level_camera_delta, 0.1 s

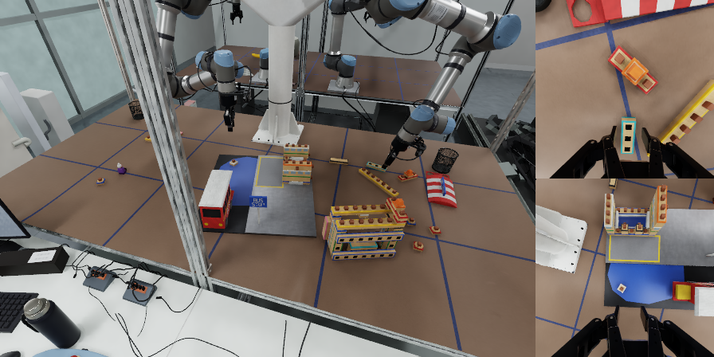R -169 607 1138, 1 100 0, -7 0 -100, 45. L 586 801 1114, -22 97 13, -53 0 -85, 54. Camera 842, 0 62 78, 100 0 0

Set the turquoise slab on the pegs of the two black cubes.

R500500500500500500501 L495519503500500500499
